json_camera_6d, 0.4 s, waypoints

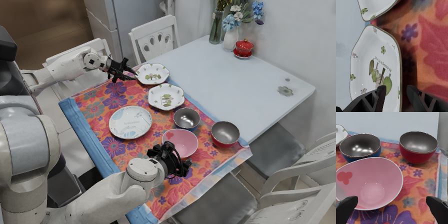R 33 154 784, 44 -12 89, 84 40 -36, 82. L -186 -197 1220, 75 28 60, -55 78 31, 24. Camera 832, 0 -67 -74
{"right": {"position": [0.033, 0.154, 0.784], "rotation": [0.311, -0.908, -0.280, 0.841, 0.400, -0.364], "gripper": 0.082}, "left": {"position": [-0.186, -0.197, 1.220], "rotation": [0.380, 0.561, -0.735, -0.546, 0.777, 0.311], "gripper": 0.024}}

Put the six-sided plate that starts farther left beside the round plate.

{"right": {"position": [0.033, 0.154, 0.784], "rotation": [0.311, -0.908, -0.280, 0.841, 0.400, -0.364], "gripper": 0.082}, "left": {"position": [-0.160, -0.184, 1.246], "rotation": [0.380, 0.559, -0.737, -0.544, 0.779, 0.311], "gripper": 0.025}}
